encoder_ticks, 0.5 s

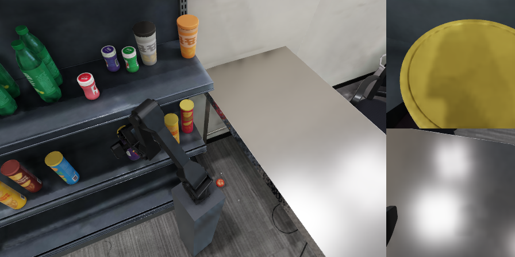R joints 0 71 73 -44 0 0, 354 -251 548, 74 0 -67, 0 -100 0, 86. L joints 103 134 37 63 8 4, -75 676 197, -5 83 -55, 100 7 1, 63. Camera -209 10 1139, 35 46 -82, 80 -60 0
2048,2855,2880,1543,2050,2046,86,3223,3578,2471,2768,2138,2098,63

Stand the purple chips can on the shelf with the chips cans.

2048,2855,2880,1543,2050,2046,86,3228,3664,2503,2824,2146,2104,58
